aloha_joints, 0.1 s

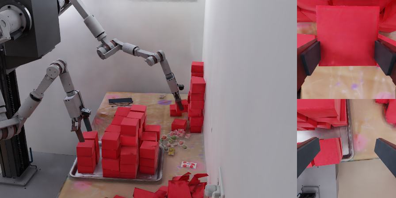R joints 113 -72 -81 -117 21 127 2, 389 -407 208, 25 1 -97, -3 -100 -2, 78. L joints -129 -99 133 -55 -3 78 -58, 718 181 99, 34 9 -94, 27 -96 1, 60. Camera 886 -1699 990, -17 90 -41, 98 18 0
[-2.250, -1.722, 2.324, -0.969, -0.056, 1.370, -1.005, 0.76, 1.972, -1.253, -1.407, -2.041, 0.370, 2.212, 0.042, 1.00]

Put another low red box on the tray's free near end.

[-2.243, -1.721, 2.329, -0.977, -0.059, 1.372, -0.994, 0.72, 1.972, -1.253, -1.407, -2.041, 0.370, 2.212, 0.042, 1.00]
